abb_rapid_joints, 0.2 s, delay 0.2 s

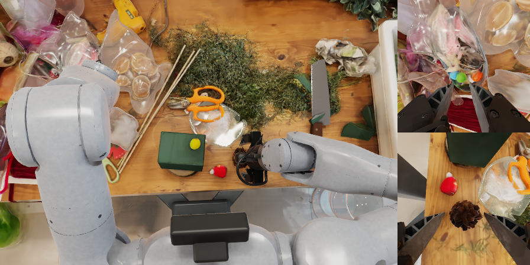R joints -20 -16 -20 -135 27 42 21, 227 -120 35, 12 34 -93, 99 -2 12, 77. L joints 134 93 -83 -111 -152 17 10, 406 326 128, 23 41 -89, -33 -82 -46, 31. Camera 100 14 1074, 20 -1 -98, -5 -100 0
T_ROB_R: MoveAbsJ [-20.1,-15.9,-20.2,-135.0,27.0,41.9,21.3], vmax, fine, tool0;
T_ROB_R: g_MoveTo 76.8;
T_ROB_L: MoveAbsJ [133.7,92.6,-82.9,-111.4,-152.1,16.6,9.8], vmax, fine, tool0;
T_ROB_L: g_MoveTo 31.0;

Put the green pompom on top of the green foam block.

T_ROB_R: MoveAbsJ [-10.1,-1.6,-14.2,-141.1,28.9,39.4,38.6], vmax, fine, tool0;
T_ROB_R: g_MoveTo 76.7;
T_ROB_L: g_MoveTo 30.6;
